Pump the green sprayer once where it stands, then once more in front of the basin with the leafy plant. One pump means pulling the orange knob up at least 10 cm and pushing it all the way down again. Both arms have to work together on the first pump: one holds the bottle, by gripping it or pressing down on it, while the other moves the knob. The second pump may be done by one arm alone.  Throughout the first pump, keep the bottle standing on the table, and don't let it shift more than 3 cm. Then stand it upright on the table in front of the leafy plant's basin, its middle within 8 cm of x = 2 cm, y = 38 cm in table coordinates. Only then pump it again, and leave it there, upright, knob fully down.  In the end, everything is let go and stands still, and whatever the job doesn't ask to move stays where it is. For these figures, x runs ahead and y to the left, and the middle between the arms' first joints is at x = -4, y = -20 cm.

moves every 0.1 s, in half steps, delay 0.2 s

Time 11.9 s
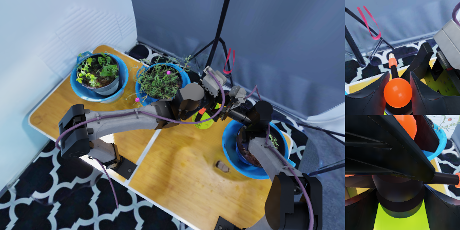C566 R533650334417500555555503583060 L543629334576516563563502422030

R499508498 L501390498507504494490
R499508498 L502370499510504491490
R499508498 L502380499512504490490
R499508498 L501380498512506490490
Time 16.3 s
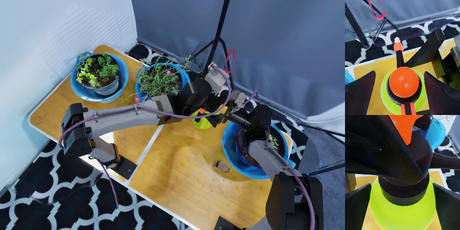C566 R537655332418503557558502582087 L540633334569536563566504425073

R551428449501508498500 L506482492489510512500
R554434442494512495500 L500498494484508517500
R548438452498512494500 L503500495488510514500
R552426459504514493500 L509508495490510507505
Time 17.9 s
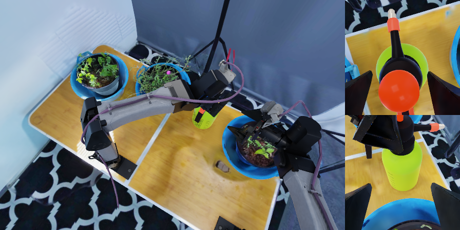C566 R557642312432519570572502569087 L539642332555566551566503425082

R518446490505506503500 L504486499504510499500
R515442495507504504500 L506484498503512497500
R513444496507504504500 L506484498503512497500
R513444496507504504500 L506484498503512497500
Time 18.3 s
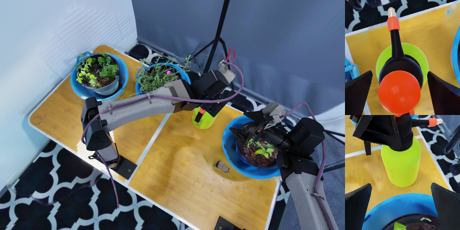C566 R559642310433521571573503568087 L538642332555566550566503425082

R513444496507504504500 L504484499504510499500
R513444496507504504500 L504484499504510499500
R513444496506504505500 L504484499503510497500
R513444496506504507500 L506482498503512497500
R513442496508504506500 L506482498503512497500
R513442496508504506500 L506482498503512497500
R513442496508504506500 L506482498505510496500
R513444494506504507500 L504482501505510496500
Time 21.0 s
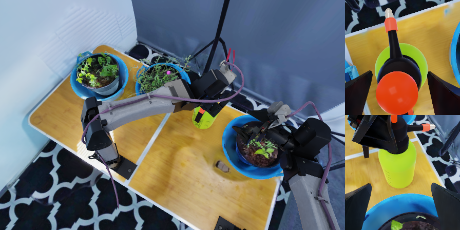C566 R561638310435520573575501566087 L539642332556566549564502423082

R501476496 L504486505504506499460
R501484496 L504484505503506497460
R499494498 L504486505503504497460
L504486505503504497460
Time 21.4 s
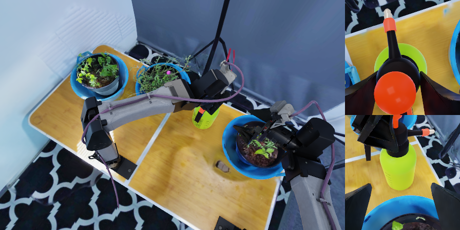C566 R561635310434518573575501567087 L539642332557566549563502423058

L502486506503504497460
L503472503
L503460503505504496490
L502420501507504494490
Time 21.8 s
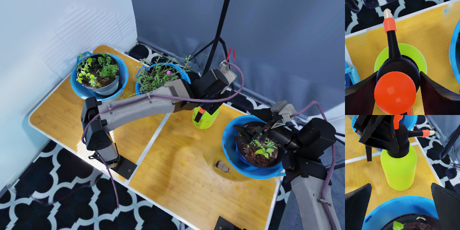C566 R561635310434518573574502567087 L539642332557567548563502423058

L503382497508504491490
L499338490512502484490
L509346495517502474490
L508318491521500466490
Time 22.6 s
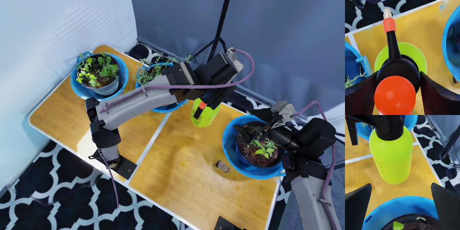C566 R560635310434517573574502567087 L537626329553571546562504422058

L442350455518494470490
L455362476519494467490
L423346458519492467490
L435354472519492465490
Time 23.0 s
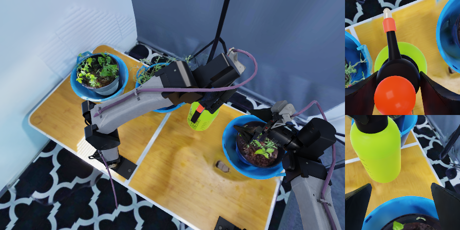C566 R560635310434517573574502567087 L532619321551573546562506422058

L451368483519492465490
L445372490517492466490
L425378487517490472490
L404374479517490474490
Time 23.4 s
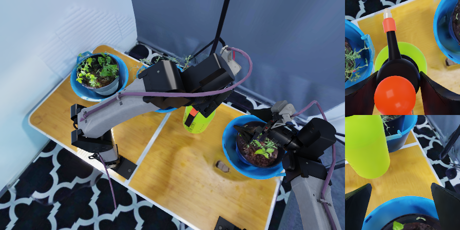C566 R560635310434517573574502567087 L527612316552571548563505423058

L423376486518492470490
L444382496519494465490
L434392503517492468490
L413400503517490474490
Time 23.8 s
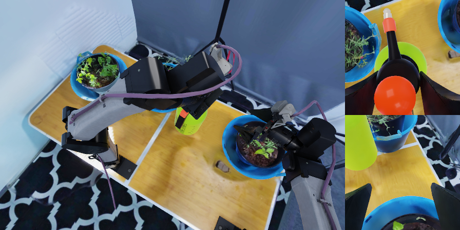C566 R560635310434517573574502567087 L518605313552570550565506424058

L392398503517488474490
L406398505519488471490
L405398512518488470490
L399410518517486474490
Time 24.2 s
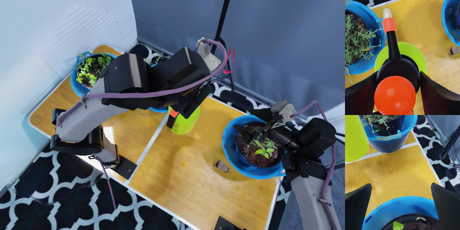C566 R560635310434517573574502567087 L510602312550570551566506425058

L389420521516484476490
L407426517516488478490
L406428514518488478490
L402436513517488480490
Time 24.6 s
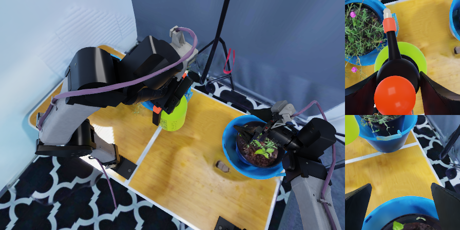C566 R560635310434517573574502567087 L498596314550567555571505430058

L391438514518486482490
L407442511518490484490
L410448513517488487490
L411452516516484485490
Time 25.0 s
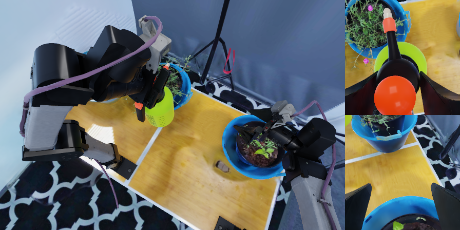C566 R560635310434517573574502567087 L485592316548565559576504435058

L401452519516480485490
L413456509515486487490
L412464512514482492490
L411474516513478494490
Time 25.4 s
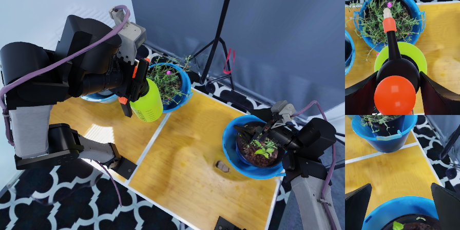C566 R560635310434517573574502567087 L474589320543563565583502444058

L415478517510476497490
L413484518511474501490
L414488520509472502490
L428490511509478502490
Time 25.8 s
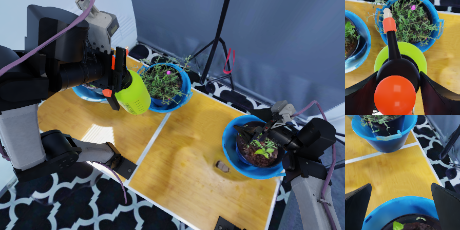C566 R560635310434517573574502567087 L462587326532561573591501459058

L427492507509478502490
L425490506510476499490
L436486503512482498490
L434482501515480500490
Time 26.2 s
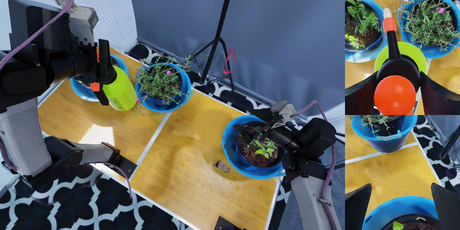C566 R560635310434517573574502567087 L449589332516563576598502478058

L432480502515478500490
L444480500516484499490
L440480495516482504490
L436480490516480504490
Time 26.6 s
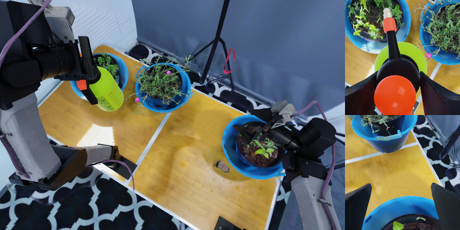C566 R560635310434517573574502567087 L434591334498565576600502501058

L447478489516484504490
L445478483516482506490
L440480481516480506490
L451478481516484506490
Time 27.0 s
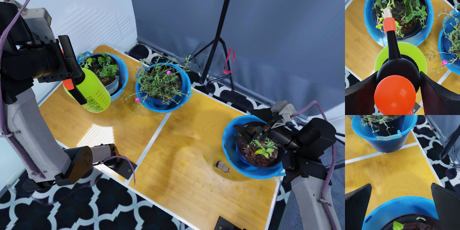C566 R560635310434517573574502567087 L424592334486566574599501517058

L450482480515484508490
L447484478515482508490
L454486480515486508490
L452494481514486511490
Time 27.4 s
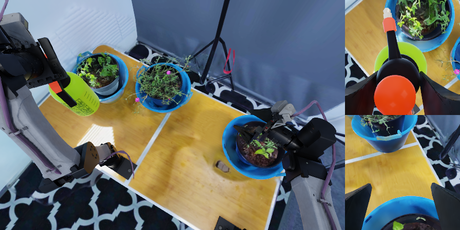C566 R560635310434517573574502567087 L411593331473567569593500536058

L453502483514486511490
L456504484512486511490
L458514492510488512490
L456522501512490511490
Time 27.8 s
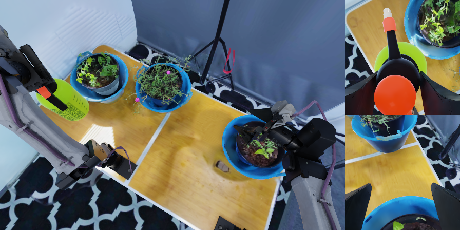C566 R560635310434517573574502567087 L400598328462567563586500552058

L456530505510490512490
L473516502510494512490
L477518507510496512490
L472520511510494514490
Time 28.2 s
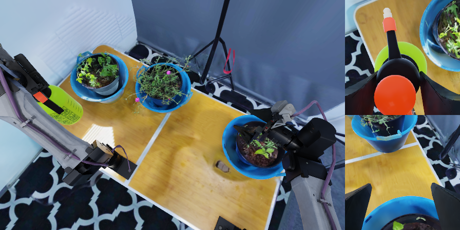C566 R560635310434517573574502567087 L389608329456569557579500561058

L463528515511492516490
L474516510510494512490
L480522504508494512490
L478526504510494514490
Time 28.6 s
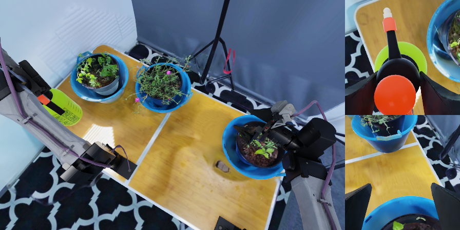C566 R560635310434517573574502567087 L384616332454569556577501563058

L475534507510492514490
L484534503508492512490
L492530500508494512490
L496518499511496516490
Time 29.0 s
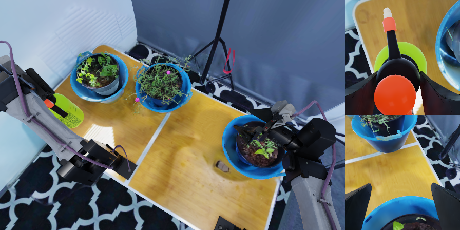C566 R560635310434517573574502567087 L379628333452570553574501567058

L498512501513498517490
L500510500513500517490
L502510501511500516490
L501506502511500516490
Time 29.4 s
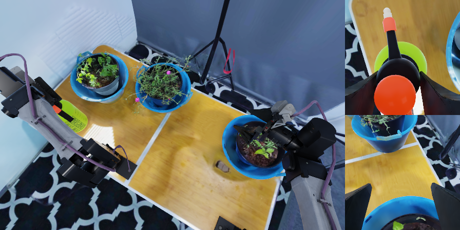C566 R560635310434517573574502567087 L378639333451571550572501569058

L501510502508500512490
L502510501504500507522
L502508501502500506522
L502508501501502504519
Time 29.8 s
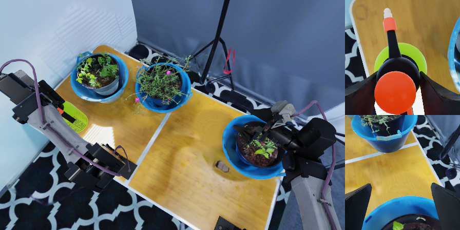C566 R560635310434517573574502567087 L378641333447566553571501570059

L508514498
L508514498
L508512498
L508512498
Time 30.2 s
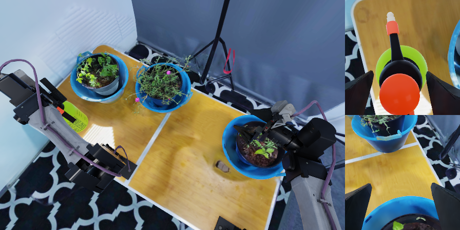C566 R560635310434517573574502567087 L377641333446565553571501571078

L501462504510502514500
L497412509520502525500
L496418507520502523500
L498436507513502517500
L503474503507504508500
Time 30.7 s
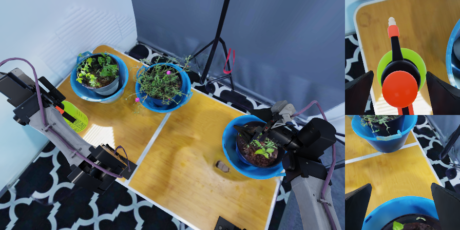C566 R560635310434517573574502567087 L377636334442560556570501571078

L502488501502504506500
L502490501
L503490503
L503490503
L503490503
L502490501
L502490501
L502490501
L503490503
L503490503
L502490501
L502490501
L502490501
L502490501
L502490501
L502490501
L502492501
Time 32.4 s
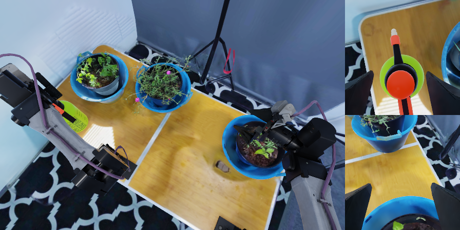C566 R560635310434517573574502567087 L377631334440555558570502571078

L501496504
L501498504
hold
hold
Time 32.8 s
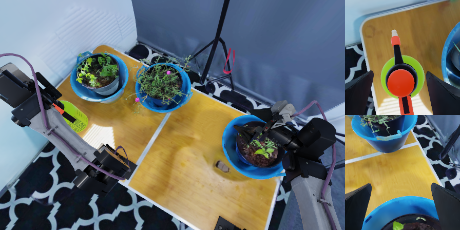C566 R560635310434517573574502567087 L377630334439554558571503571078

hold
L499494504508500506489
L498490507517500514489
L501496504520500517482
L504518501516502512488
L502526501516502510483
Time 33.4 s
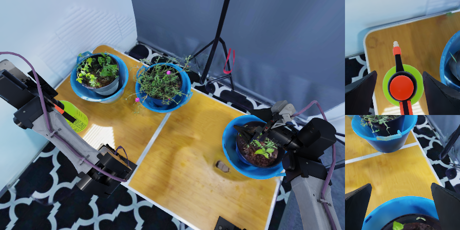C566 R560635310434517573574502567087 L376624335434540563570504571063

L501528502515500508489
L502532499509500502460
L501536498502498493460
L501534498497498490470
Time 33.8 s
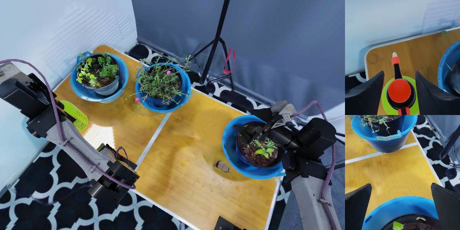C566 R560635310434517573574502567087 L376623336431526568571505570039

L499534498497498490472
L499520498497498490472
L499506498497498490472
L499466498497498490490
L499428498500498492490
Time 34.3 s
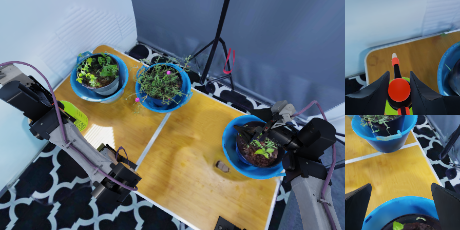C566 R560635310434517573574502567087 L376622335431524568571505570030

L498390501
L498374499
L498374499
L498378499
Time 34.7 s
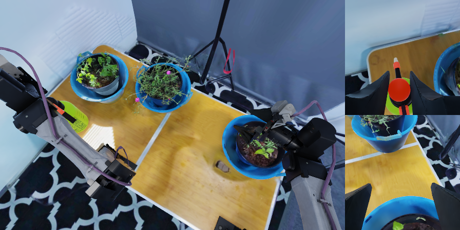C566 R560635310434517573574502567087 L376611335432529568571504570030

L498408501
L498434501
L496466501
L496482501
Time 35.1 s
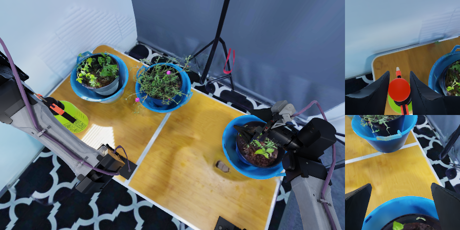C566 R560635310434517573574502567087 L376593336432529568571504570030

L498504501
L498516499
L498546499
L498578501
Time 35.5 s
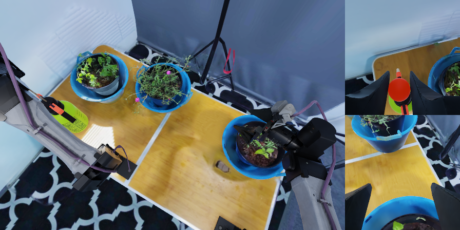C566 R560635310434517573574502567087 L376591336432529568571504570030

L496584501498498492490
L494596502495498489490
L494606500495498489490
L496610499495498489490
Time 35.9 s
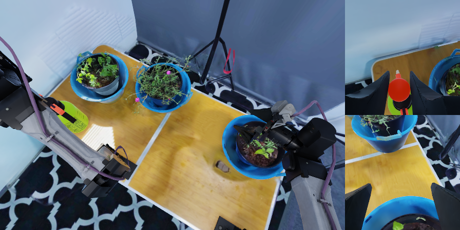C566 R560635310434517573574502567087 L377596335431523569571504570030

L496614499495498489490
L498616499495498489490
L498608499494498487490
L498598499495498489490
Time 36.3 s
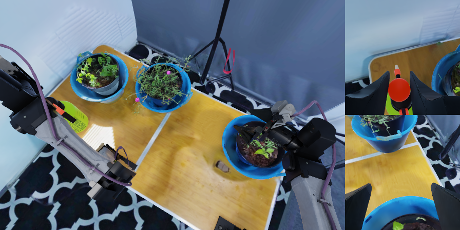C566 R560635310434517573574502567087 L377608335431522569571504570030

L498594499495498489490
L499592498495498489490
L499588498495498489490
L499582496495498489490
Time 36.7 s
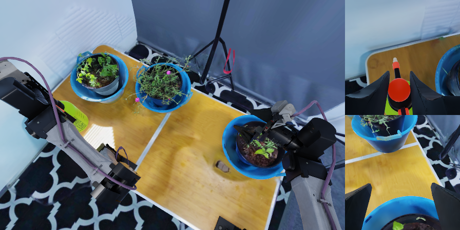C566 R560635310434517573574502567087 L376619336431523569571504570030

L499576496495498489490
L499574498492498486490
L499574498490498482490
L499572496488498483540
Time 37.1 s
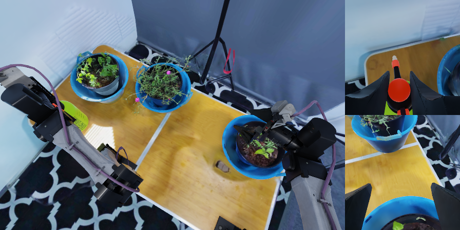C566 R560635310434517573574502567087 L377622336430519569571505570030

L499568496488498483540
L499556498488498483540
L499530498492498488521
L502510493495498489516
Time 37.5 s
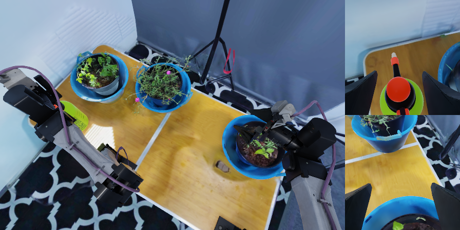C566 R560635310434517573574502567087 L377626336431522569571504570072

L503492489498498492506
L522462475498498494500
L535444458496498493500
L541446454498498494500
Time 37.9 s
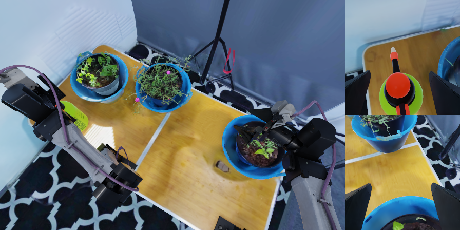C566 R560635310434517573574502567087 L378626335432528568571504570087

L533456463
L529476470499500498500
L522494477496500493500
L517496480496500495500
